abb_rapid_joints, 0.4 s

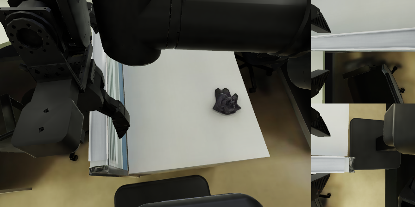R joints -123 -5 94 -85 -48 -8 97, 257 134 411, -27 -1 -96, -2 100 0, 74. L joints 54 156 69 -48 15 -69 -88, 552 187 419, 31 0 -95, 1 100 0, 75. Camera 158 29 791, 39 -4 -92, -11 -99 0
T_ROB_R: MoveAbsJ [-123.3,-4.9,93.7,-85.1,-48.5,-7.6,96.8], vmax, fine, tool0;
T_ROB_R: g_MoveTo 74.3;
T_ROB_L: MoveAbsJ [54.3,156.0,68.8,-47.6,15.2,-68.7,-87.9], vmax, fine, tool0;
T_ROB_L: g_MoveTo 75.2;

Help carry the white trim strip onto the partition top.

T_ROB_R: MoveAbsJ [-125.2,-5.2,95.7,-84.8,-49.8,-8.9,96.3], vmax, fine, tool0;
T_ROB_R: g_MoveTo 75.5;
T_ROB_L: MoveAbsJ [52.0,156.4,64.2,-47.7,16.5,-69.3,-85.1], vmax, fine, tool0;
T_ROB_L: g_MoveTo 75.6;
